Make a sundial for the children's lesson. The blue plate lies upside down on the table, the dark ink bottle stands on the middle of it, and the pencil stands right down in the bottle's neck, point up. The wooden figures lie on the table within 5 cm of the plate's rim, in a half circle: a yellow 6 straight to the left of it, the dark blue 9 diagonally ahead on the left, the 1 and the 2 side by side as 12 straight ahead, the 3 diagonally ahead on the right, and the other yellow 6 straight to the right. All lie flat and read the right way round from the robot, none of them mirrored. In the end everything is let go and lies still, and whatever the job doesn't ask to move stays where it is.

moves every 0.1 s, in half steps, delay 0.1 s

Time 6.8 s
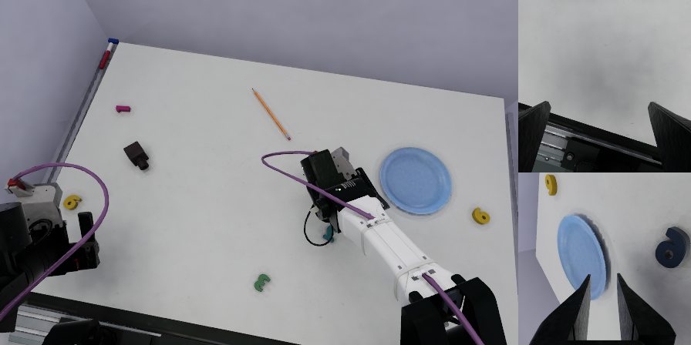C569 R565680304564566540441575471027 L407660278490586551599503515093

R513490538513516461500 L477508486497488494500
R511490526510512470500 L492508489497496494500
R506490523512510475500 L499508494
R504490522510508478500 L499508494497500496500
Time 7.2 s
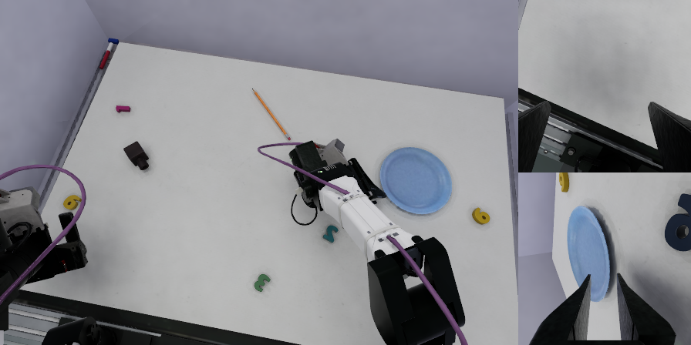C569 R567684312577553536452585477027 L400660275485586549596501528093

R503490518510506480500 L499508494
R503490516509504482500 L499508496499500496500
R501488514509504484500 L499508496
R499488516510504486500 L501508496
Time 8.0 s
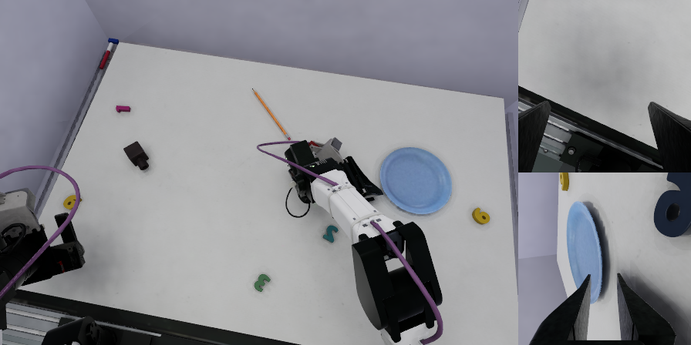C569 R567689315582546534458589480027 L399661274485586549595500530093

R500476508508502490500
R500476508508500490500
R500478508506500491500
R499482506506500491500
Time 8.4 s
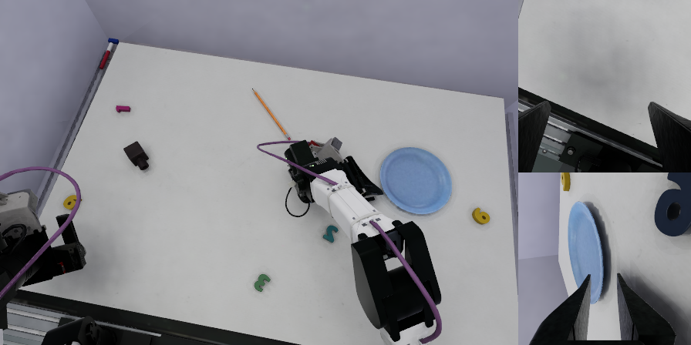C569 R568689316582545534459589480027 L399661274486587548596499529093

R497486507505500493500
R498494502
hold
hold
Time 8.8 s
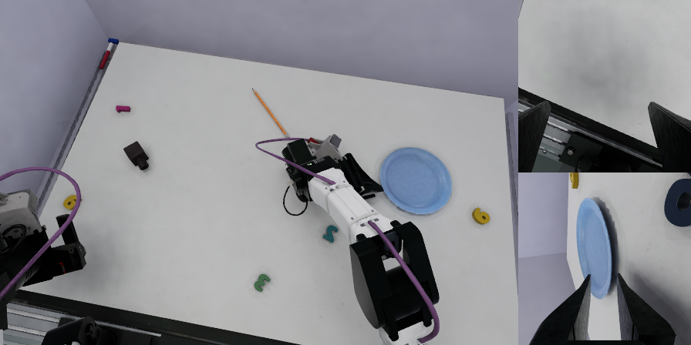C569 R567686317584541535462591483027 L399661274487586549596499529093

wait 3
R509508502
R515514503
R528524507
R536532509
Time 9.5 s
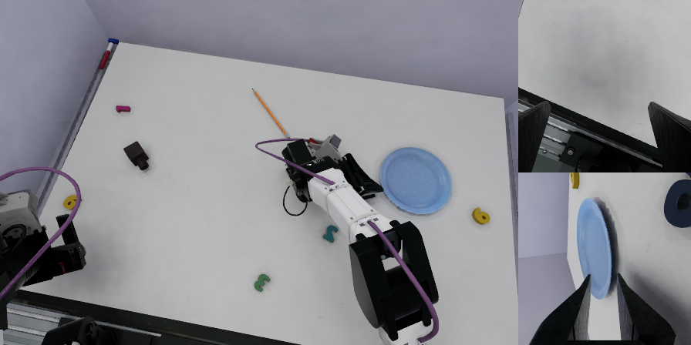C569 R567687317584541536463591483027 L399661274487586549596499529093

R547532511
R551526513
R552518517
R552514517
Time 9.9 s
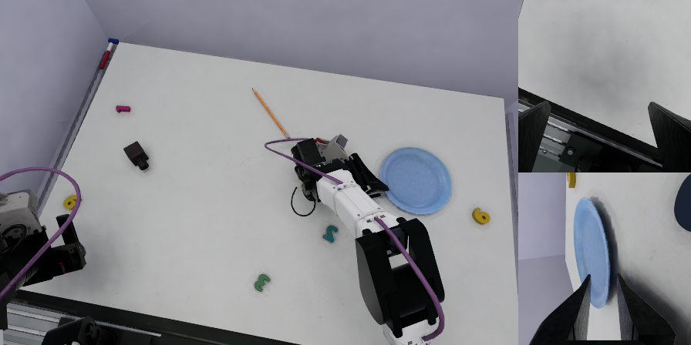C569 R573690319584540535463591484027 L399661274487586549596499529093

R541510515
R533504512
R520502510
R511502506
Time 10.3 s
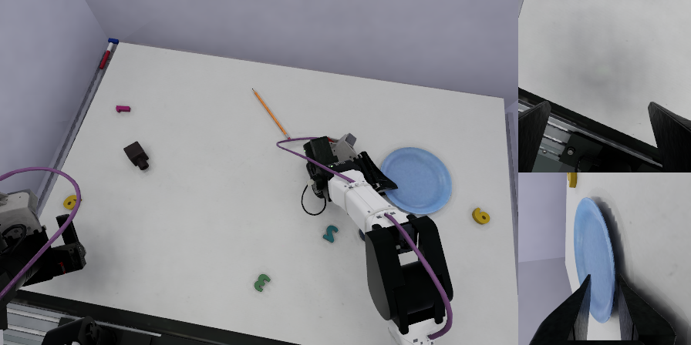C569 R578691320585540534464592483027 L399661274487586549596499529093

R509502502
R510502500
R510502498
R508502499
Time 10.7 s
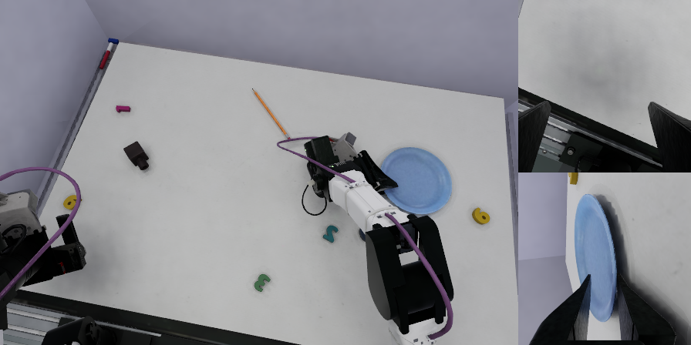C569 R578691321585539535465592482027 L399661274487586549596499529093

R508502499499500506474
R504502499501502508474
R502498500501500506484
R497490505
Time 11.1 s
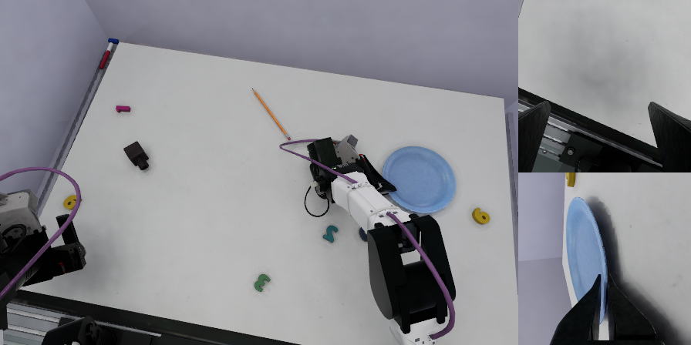C569 R580693320584541534464591480005 L399661274487586549596499529093

R494486503
R495484505
R494484503
R494484503
R496474503
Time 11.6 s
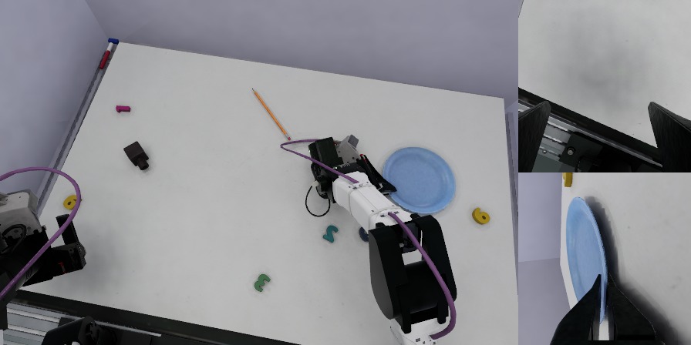C569 R580693320584542534463591480005 L399661274487586549596499529093

R498466502
R500444500
R500426498
R500400498
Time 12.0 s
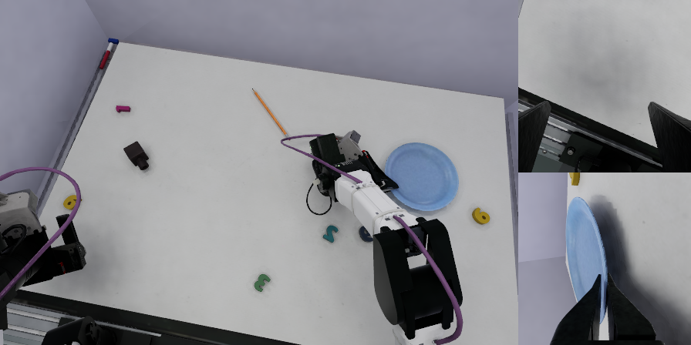C569 R580688321584542535462591483005 L399661274487586549596499529093

R500380500
R499394504
R498416502
R500456498493500497496
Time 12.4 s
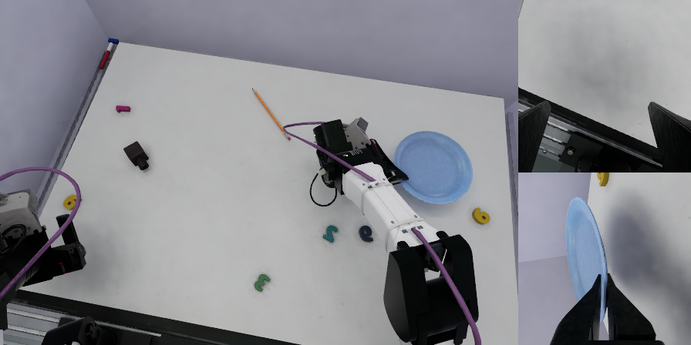C569 R579675321584541536462591484005 L399661274487586549596499529093

R501484496491500496496
R502496498491500498496
hold
R499498504
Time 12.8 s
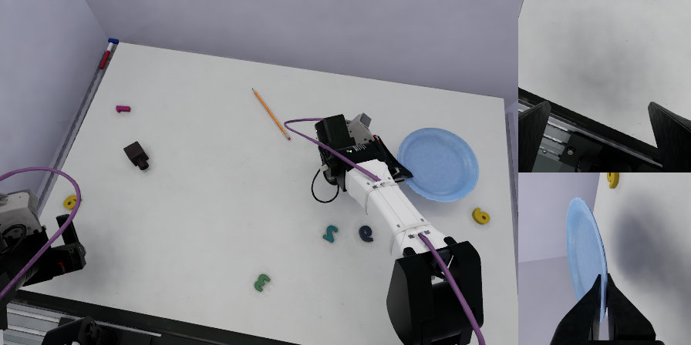C569 R579669320584542536462591483005 L399661274487586549596499529093

R499498504
R499498506
R499504504
R498508502
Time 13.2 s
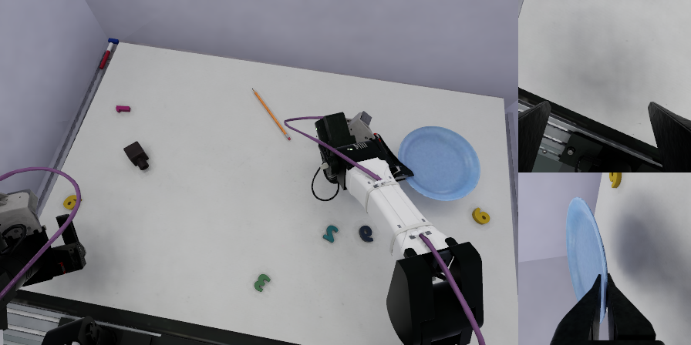C569 R579668321584542536462591483005 L399661274487586549596499529093

R500510500
R500512500
R500512500
R500512500
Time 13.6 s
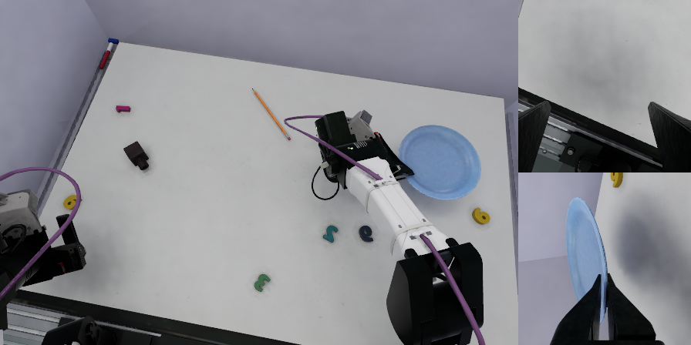C569 R579667321584542536462591483005 L399661274487586549596499529093

R500512500
R500508500
R500504500
hold
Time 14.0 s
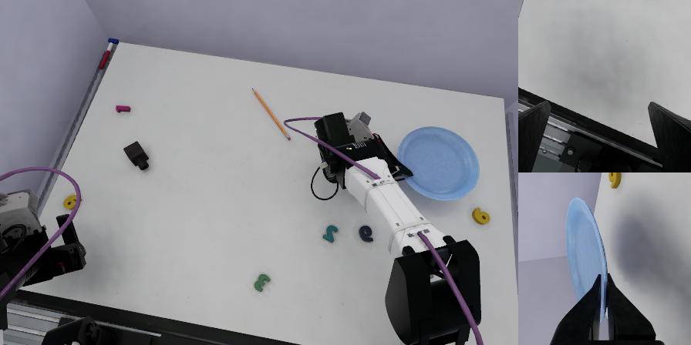C569 R579669321584542535462591482005 L399661274487586549596499529093

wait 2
R492496500503500504496 L494506513502494502500
R485492499506500509496 L491512526504488501500
R471484495512500518496 L481522552509480502468
R458478494518500529496 L472528577515472505468
R450474493520500533496 L470528587519470505476
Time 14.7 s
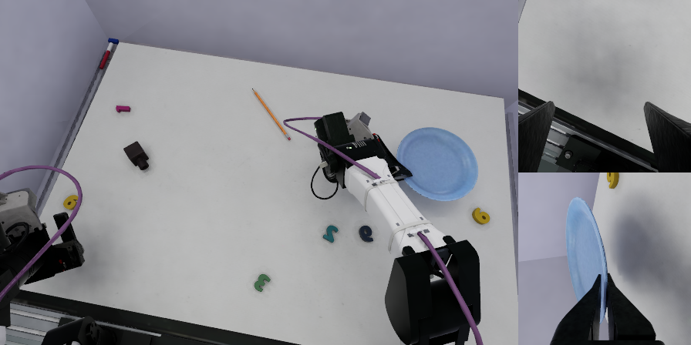C569 R579669321583543535461590481005 L398663275484586548595499532085

R444462494524500538496 L463524597524466508500
R442446493528502539496 L461518603528462509500
R444436492531504543496 L458514610532462510500
R441434491531504545496 L458518610532460510500
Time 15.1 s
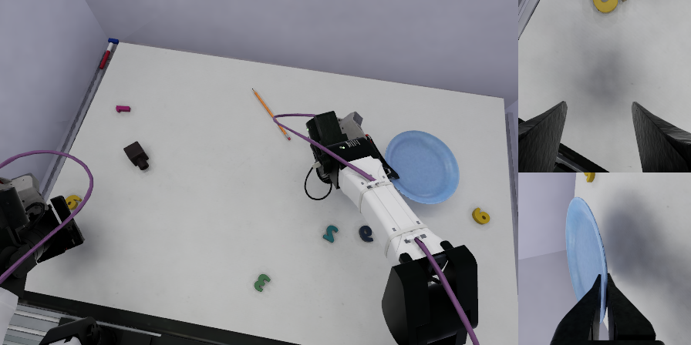C569 R571669320576553537448584485005 L394671286476585547589500546061

R439438489531504547496 L457518608532458510500
R439444489527502546496 L459514606532460510500
R431444489528502550496 L464510598532464510500
R420440489529502556496 L465502594530466510500
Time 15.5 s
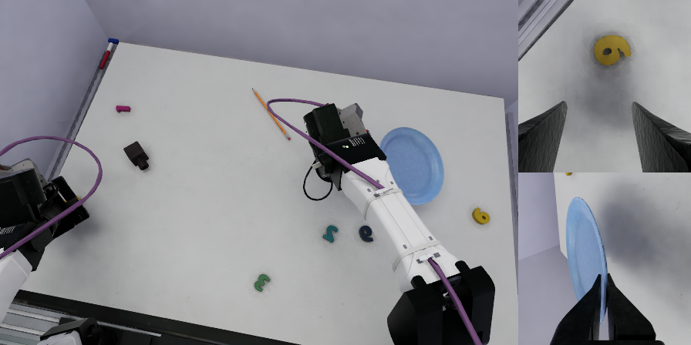C569 R565664320567561542436576492005 L390677296466582547581499559061

R412434486528504562496 L473488574528476509500
R408430487529504566496 L480478557524484508500
R406430485527504568496 L486468543522490506500
R405434483525502568496 L489468537518492507500
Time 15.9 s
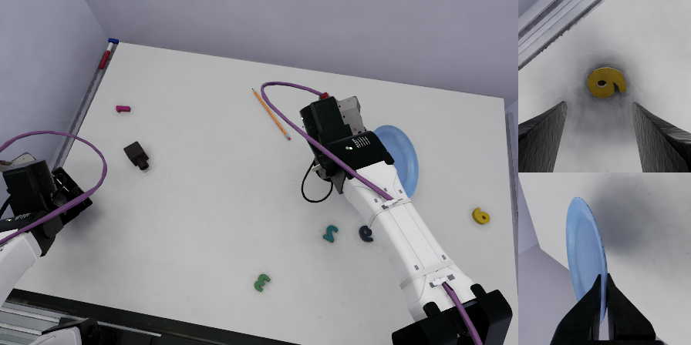C569 R554658319550572548418558499005 L387681303459578547573498568061

R403438482521502569496 L492472532515494505500
R399440484520502572496 L493472530513496504500
R395444485520502572496 L497478527511498504500
R393446486518500574496 L497486517507498503500
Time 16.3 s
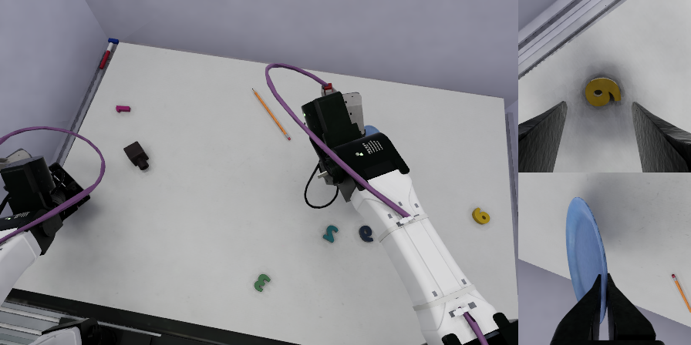C569 R543653317531580552406534503005 L386678306456574550572495569061

R391448486516498574496 L501498506
R390452488514498575496 L500504498
R388460489512496575496 L501504496
R386468487508496574496 L502504498
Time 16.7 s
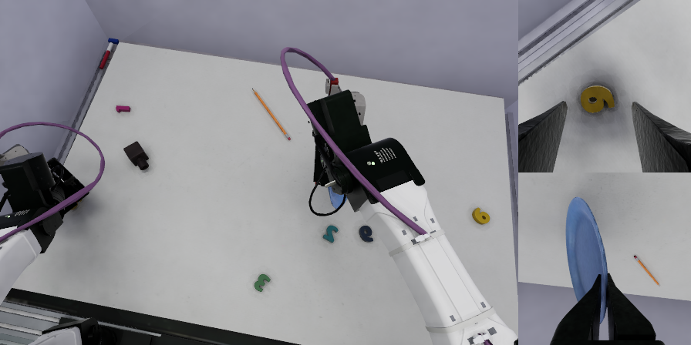C569 R533649315511583555401510505005 L386677308455572552571494570061

R384470487506494574496 L502504498
R382466488506492576496 L502504498
R380462488504490577496
R380458488505490578496
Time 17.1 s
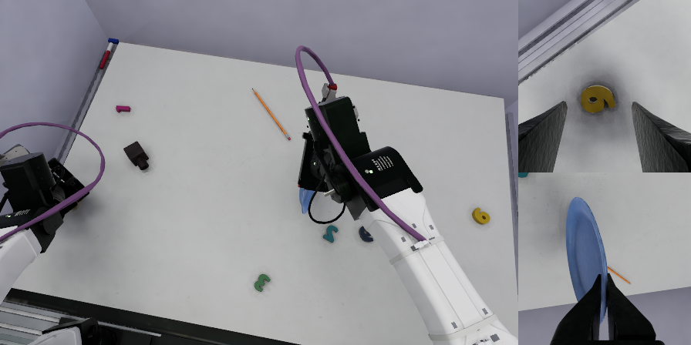C569 R520650312485584552402479505005 L386677308455573552571494570061

R376454491502488577496
R376454489500486577496
R375454487498482576496
R375462485496480576496
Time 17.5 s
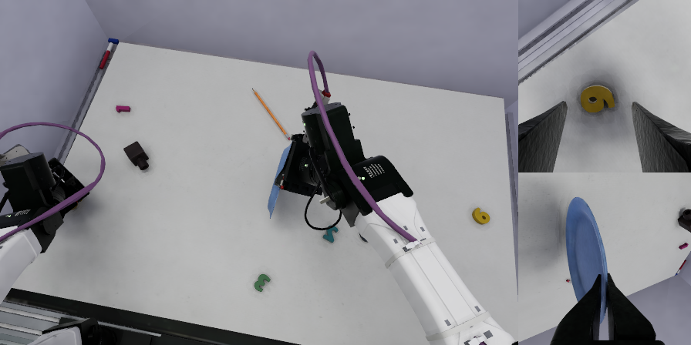C569 R507651311462578549412454505005 L386677308455573552571494570061

R377472483492476575496
R376482481487474572496
R376492481485472570496
R378502478480468567496
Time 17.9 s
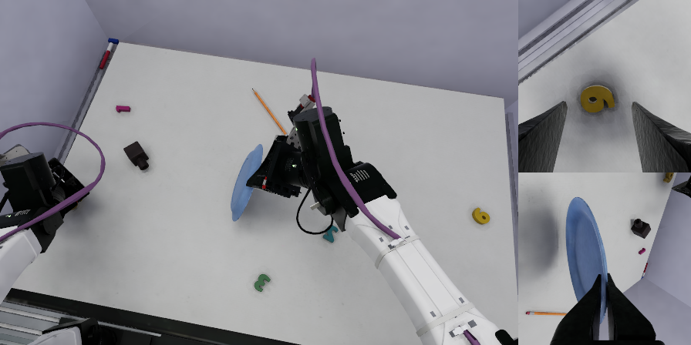C569 R494650310439567542427431503005 L386677308455573552571494570061

R385512475479468563496
R397508475480468557496
R420498475487472547496
R440496475491476540496
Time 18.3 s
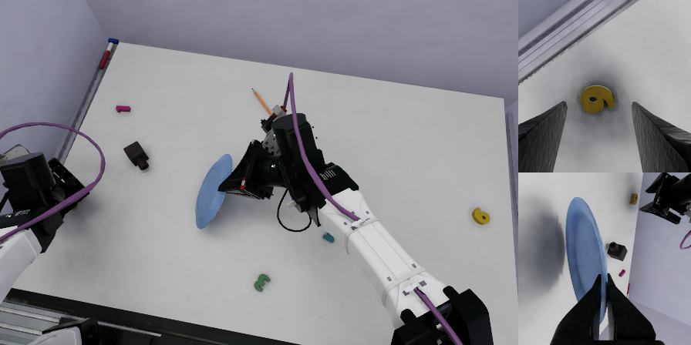C569 R480658309422556529443418505005 L386677308455573552571494570061

R455494478494478534496
R465500478495482529496
R471504477496482523496
R477506476497484519496
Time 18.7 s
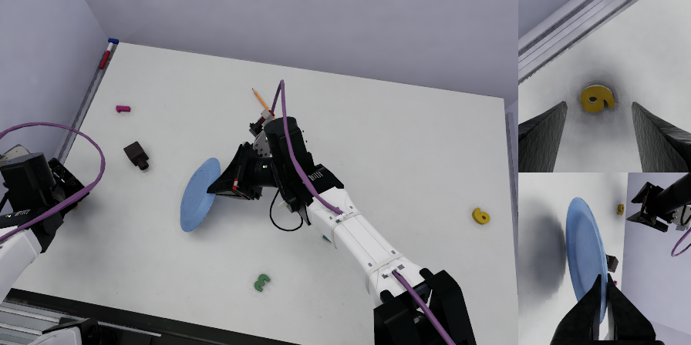C569 R474660309416548524452413506005 L386677307455573552571495570061

R481506475499486516496
R485510476499488515496
R489514476496488513496
R489514476496488511496
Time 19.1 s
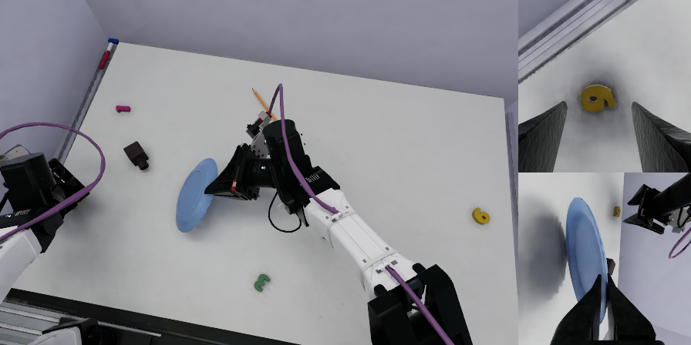C569 R473661309414545523455411504005 L386677307455573552571495570061

R489518476496488509496
R491520475496490509496
R493520475493490507496
R493518475493490507496
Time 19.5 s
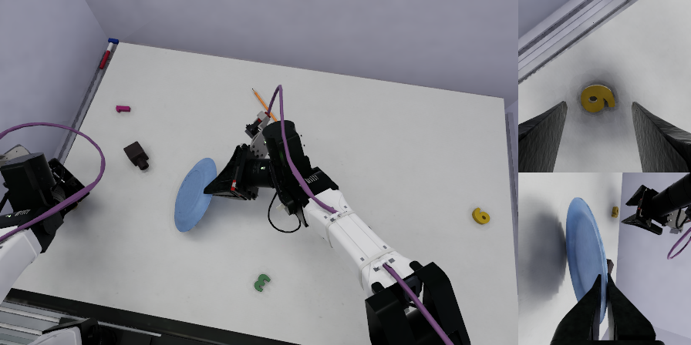C569 R473661310413543523456410503005 L386677307455573552571495570061

R493518475493490505496
R495518474493490505496
R495516474493490505496
R495516474493492503496
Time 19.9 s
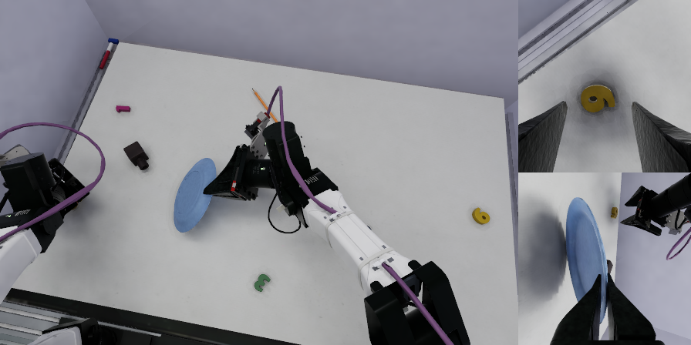C569 R472662309412542522457410502005 L386677307455573552571495570061

R496514478493494503496
R497512484492496501496
R498508488494498499496
R499508494
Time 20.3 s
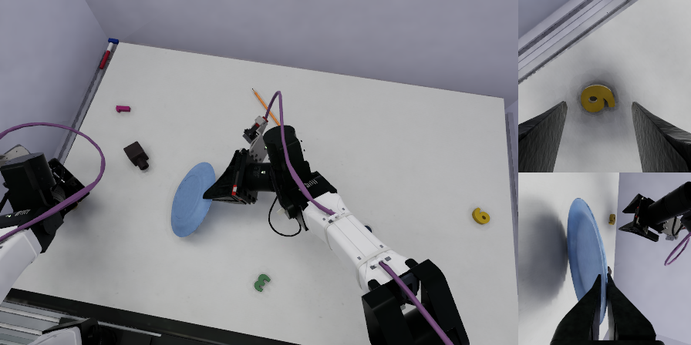C569 R472663307410540519460408502005 L386677307455573552571495570061

R499506496
R502506500
R502506500
R502506500
R502506500
R502506500
R502506500
R502504500
R502504500
R504506499500500498514
R504506499500500500505
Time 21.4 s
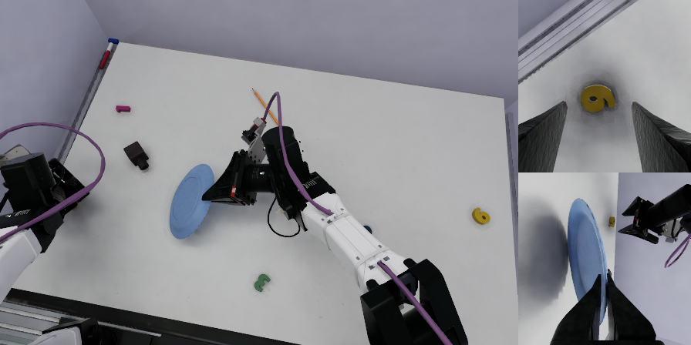C569 R471663306410540518460409503006 L386677307455573552571495570061

R508508500502500500508
R510494508511498506500
R515488515518498509510
R518488521520498510507
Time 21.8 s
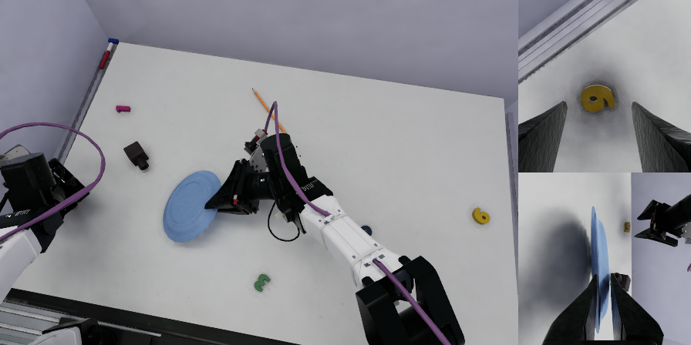C569 R473670303413547514454412512015 L386677307455573552571495570061

R523496522523498512511
R525500526525498514507
R530506529527498513509
R531508533529496515500
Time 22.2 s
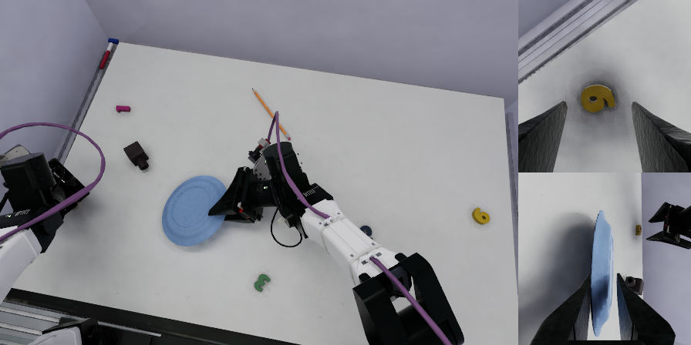C569 R476677300414550512452414515027 L386677307455573552571495570061

R525504536531496514505
R521500535532494516500
R512484532532494518500
R510480533530494519500
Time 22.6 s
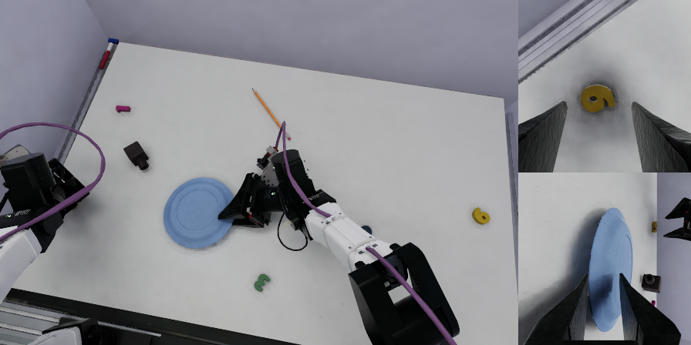C569 R480686300415552513450415516032 L386677307455573552571495570061

R508476533530494519500
R507474535530494519500
R507470535530494519500
R508474533530496517500
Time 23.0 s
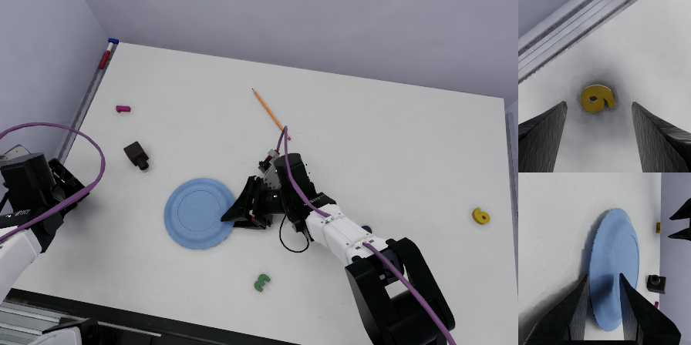C569 R481689300415551512451414515032 L386677307455573552571495570061

R508480533527496515500
R511486535527498513500
R513490534525498512500
R515492534524500510500
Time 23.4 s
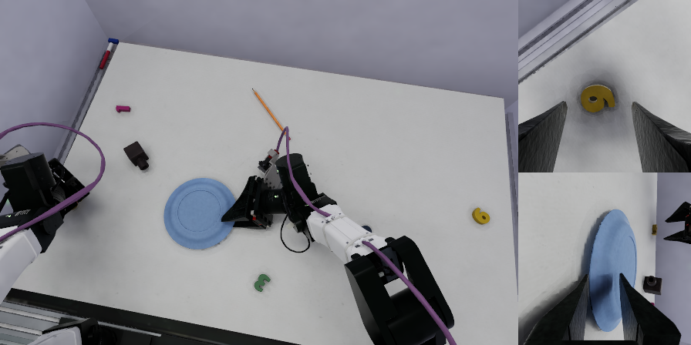C569 R481689300413548512453412513032 L386677307455573552571495570061

R517494534524500508500
R517496534523502506500
R517496534523502506500
R515496534523502504500
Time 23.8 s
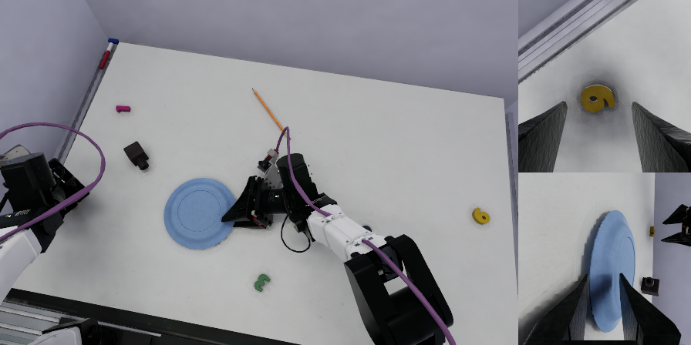C569 R481689300412546511455412512032 L386677307455573552571495570061

R515496534523504504500
R515496534521504504500
R515494534521504504500
R514494532519504505500
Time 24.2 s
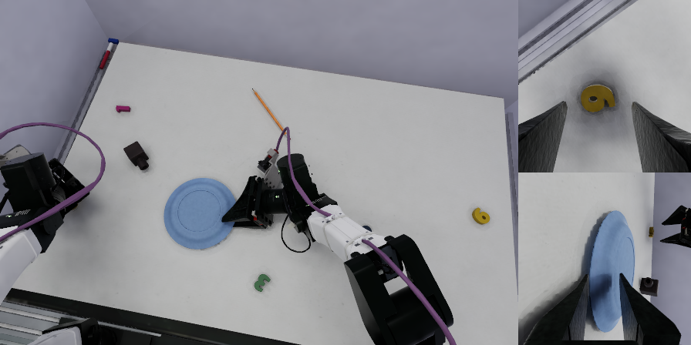C569 R481689300412546511455411510032 L386677307455573551571495570061

R511494528517504503500
R506494519513502502500
R498496511508500500500
R494494503
